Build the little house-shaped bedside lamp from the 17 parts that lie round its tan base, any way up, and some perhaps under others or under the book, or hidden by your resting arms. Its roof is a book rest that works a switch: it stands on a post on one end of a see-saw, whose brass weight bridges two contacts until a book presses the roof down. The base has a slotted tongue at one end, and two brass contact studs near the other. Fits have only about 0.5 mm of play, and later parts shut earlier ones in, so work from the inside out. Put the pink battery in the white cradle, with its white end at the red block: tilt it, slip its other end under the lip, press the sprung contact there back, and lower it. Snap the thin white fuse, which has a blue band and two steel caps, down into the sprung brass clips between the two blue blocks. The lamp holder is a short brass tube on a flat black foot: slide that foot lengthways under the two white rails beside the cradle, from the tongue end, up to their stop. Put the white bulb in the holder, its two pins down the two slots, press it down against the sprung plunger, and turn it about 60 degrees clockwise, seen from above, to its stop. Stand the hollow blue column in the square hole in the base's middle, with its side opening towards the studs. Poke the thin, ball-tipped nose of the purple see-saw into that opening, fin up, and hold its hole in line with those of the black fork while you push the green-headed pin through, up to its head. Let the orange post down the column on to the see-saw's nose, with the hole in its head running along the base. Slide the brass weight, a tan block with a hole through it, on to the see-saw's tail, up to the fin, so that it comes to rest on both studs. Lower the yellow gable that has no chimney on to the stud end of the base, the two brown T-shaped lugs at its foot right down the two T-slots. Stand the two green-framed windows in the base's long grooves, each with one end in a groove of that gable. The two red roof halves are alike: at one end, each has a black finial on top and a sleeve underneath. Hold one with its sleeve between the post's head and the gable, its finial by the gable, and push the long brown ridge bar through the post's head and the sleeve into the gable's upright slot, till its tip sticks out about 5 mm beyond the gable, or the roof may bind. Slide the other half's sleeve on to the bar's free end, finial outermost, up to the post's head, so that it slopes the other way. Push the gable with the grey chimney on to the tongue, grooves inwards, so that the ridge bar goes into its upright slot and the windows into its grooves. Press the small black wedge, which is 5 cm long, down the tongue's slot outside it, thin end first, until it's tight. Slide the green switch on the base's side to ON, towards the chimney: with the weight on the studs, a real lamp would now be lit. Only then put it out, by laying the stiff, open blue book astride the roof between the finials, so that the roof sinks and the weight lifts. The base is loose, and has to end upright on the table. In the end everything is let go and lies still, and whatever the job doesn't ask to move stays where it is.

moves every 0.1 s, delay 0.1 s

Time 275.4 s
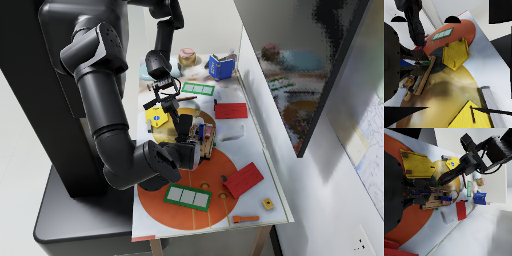C546 R502734454510570570599500486008e468632346 L493742472540575447519550585012e467638570

R511501506500503500493e499507504
R510500505500503500493e498507503
R507501504
R506501504500502500493
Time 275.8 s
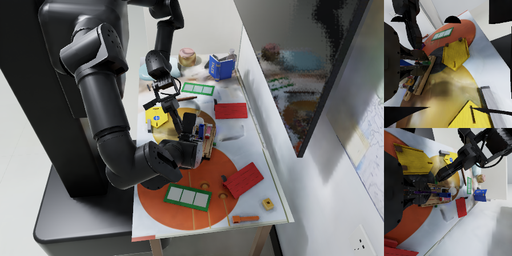C546 R505735456512571570598500482008e468635348 L493742472540575447519550585012e467638570

R507501504
R506501504500502500493
R505500503
R503498501
